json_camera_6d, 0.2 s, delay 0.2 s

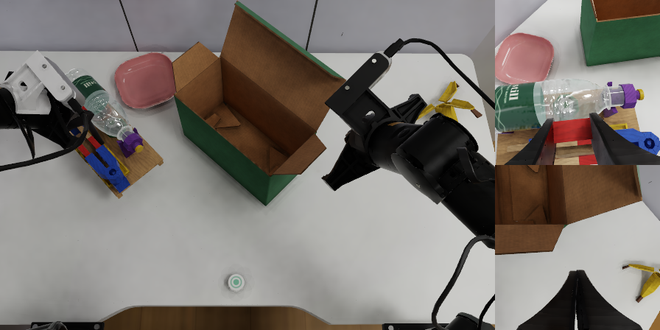R 156 -40 651, -11 -13 98, 73 -68 -1, 0. L -275 -89 728, 45 -8 89, 69 66 -29, 30. Camera 856, 1 -39 -92
{"right": {"position": [0.156, -0.040, 0.651], "rotation": [-0.674, -0.718, -0.175, 0.731, -0.683, -0.010], "gripper": 0.000}, "left": {"position": [-0.275, -0.089, 0.728], "rotation": [0.564, -0.746, -0.354, 0.691, 0.661, -0.293], "gripper": 0.030}}

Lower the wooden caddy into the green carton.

{"right": {"position": [0.156, -0.040, 0.651], "rotation": [-0.674, -0.718, -0.173, 0.730, -0.683, -0.011], "gripper": 0.000}, "left": {"position": [-0.215, -0.075, 0.659], "rotation": [0.552, -0.748, -0.369, 0.705, 0.655, -0.273], "gripper": 0.000}}
